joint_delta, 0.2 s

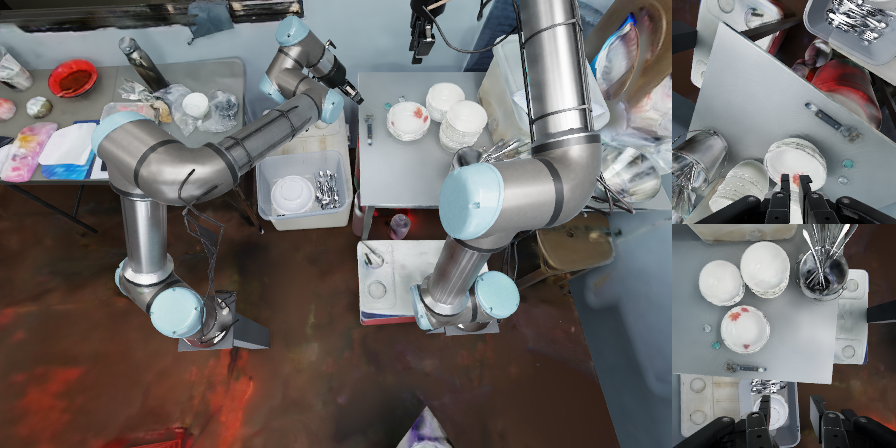R joints 95 -76 53 -67 -90 -85, 550 -222 467, -1 0 -100, -100 -1 1, 40. L joints 49 -59 76 -133 -115 13, 616 -98 247, 3 -58 -81, 86 43 -27, 12. Camera -142 7 1076, 38 -1 -92, -6 -100 -1

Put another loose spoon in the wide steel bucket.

R500500500500500500501 L502573511489566350501
